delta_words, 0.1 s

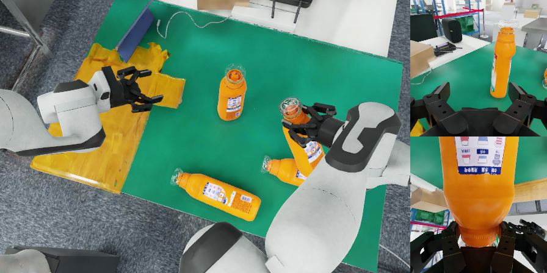R 242 895 365, -58 55 60, -70 4 -72, 50. L -153 971 498, 85 34 40, 42 1 -91, 85. Camera 1223, 0 95 32, 100 0 0

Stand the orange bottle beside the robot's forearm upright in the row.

R left 1 up 11 away 34 tipaway 7 cw 5 tipleft 9 close 40 L right 0 close 1
